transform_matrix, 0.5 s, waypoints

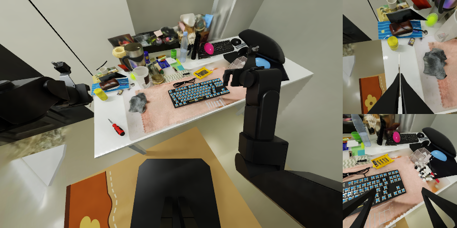R 601 -279 146, 82 -11 -56, -4 -99 13, 99. L 477 365 133, 54 12 -83, 23 -97 1, 3. Base. Camera 219 26 447, 50 0 -86, -1 -100 0
right matrix: 0.571 -0.037 0.820 0.601 0.089 -0.990 -0.107 -0.279 0.817 0.134 -0.562 0.146; gripper: 0.099
left matrix: 0.812 0.226 0.539 0.477 0.193 -0.974 0.118 0.365 0.551 0.009 -0.834 0.133; gripper: 0.003
base: 0.000 0.000 0.000

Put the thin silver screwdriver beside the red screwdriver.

right matrix: 0.570 -0.037 0.821 0.601 0.088 -0.990 -0.107 -0.279 0.817 0.133 -0.562 0.146
left matrix: 0.818 0.118 0.563 0.400 0.108 -0.993 0.050 0.353 0.565 0.020 -0.825 0.071; gripper: 0.000
